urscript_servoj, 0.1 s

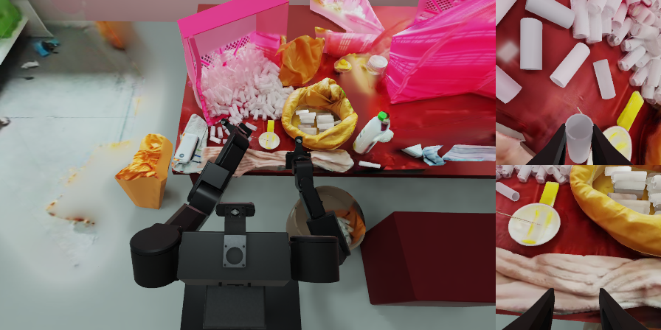R joints -17 22 18 -104 -20 -18 63, 501 -224 126, 76 6 -65, 8 -100 0, 38. L joints 46 12 -24 53 60 59 -25, 638 3 77, 62 -12 -77, 55 -64 54, 20. Camera -144 -30 1198, 48 0 -88, 2 -100 0
servoj([-0.2960, 0.3861, 0.3191, -1.8076, -0.3538, -0.3080, 1.1067]) # right
rq_move(159) # right
servoj([0.8083, 0.2082, -0.4165, 0.9278, 1.0495, 1.0216, -0.4315]) # left
rq_move(203) # left

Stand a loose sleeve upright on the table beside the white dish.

rq_move(158) # right
servoj([0.7416, 0.1676, -0.5839, 1.0397, 0.9547, 0.9543, -0.4277]) # left
rq_move(211) # left
